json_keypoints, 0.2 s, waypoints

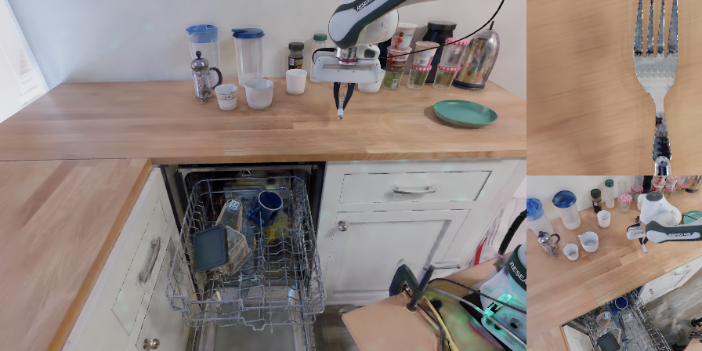R 652 32 53, 0 0 -100, -53 -85 0, 15. Camera -136 579 470, 76 -26 -60, -34 -94 -2
{"arm": {"points": [652.0, 31.3, 173.2, 661.0, 46.8, 53.3, 642.4, 17.0, 53.2]}}

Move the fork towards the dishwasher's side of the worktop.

{"arm": {"points": [623.3, 79.4, 163.1, 627.0, 89.1, 43.1, 619.2, 70.7, 43.1]}}
